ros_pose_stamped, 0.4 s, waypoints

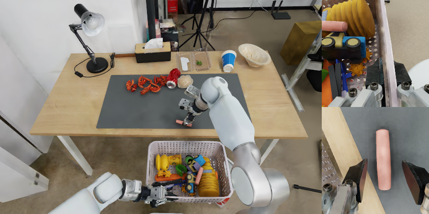R 564 -84 34, 16 31 -93, 91 -42 2, 45. L 214 -29 -18, 4 -82 -57, -99 3 -10, 4. Camera -3 -14 863, 62 5 -78, 2 -100 -5
right_pose: {position: {x: 0.5642, y: -0.0840, z: 0.0337}, orientation: {x: -0.829, y: -0.529, z: -0.157, w: 0.090}}
right_gripper: {position: 0.0448}
left_pose: {position: {x: 0.2143, y: -0.0293, z: -0.0177}, orientation: {x: 0.602, y: -0.651, z: 0.353, w: 0.299}}
left_gripper: {position: 0.0039}

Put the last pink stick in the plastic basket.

right_pose: {position: {x: 0.5650, y: -0.0810, z: 0.0206}, orientation: {x: -0.831, y: -0.529, z: -0.148, w: 0.095}}
right_gripper: {position: 0.0000}
left_pose: {position: {x: 0.2142, y: -0.0295, z: -0.0177}, orientation: {x: 0.601, y: -0.651, z: 0.354, w: 0.299}}
left_gripper: {position: 0.0000}
